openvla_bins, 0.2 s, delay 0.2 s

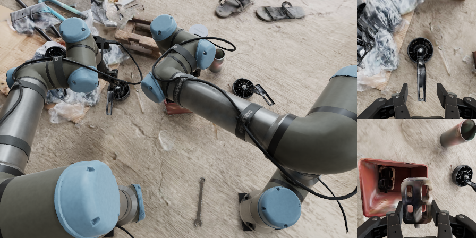R 34 -143 944, 26 35 90, 94 -30 -16, 50. L -286 -137 938, -1 32 95, 100 5 -1, 56. Camera 999, -1 -41 -91

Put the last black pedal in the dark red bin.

129 128 127 128 128 128 28 128 128 128 128 128 128 164
